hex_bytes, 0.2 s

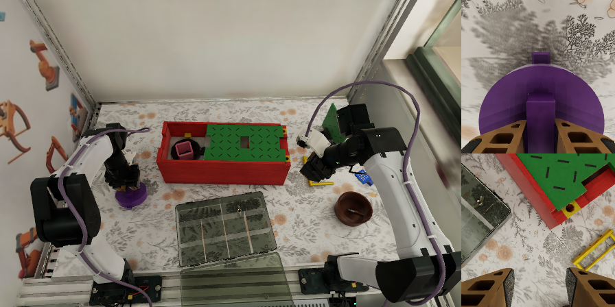R 223 642 378, -39 87 29, 60 1 80, 39. L -327 809 387, 1 99 -10, 99 0 11, 18. Camera 879, 1 84 54, 100 -1 0

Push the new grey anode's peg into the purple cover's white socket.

80080080080080080090B80A800803800800800FFF
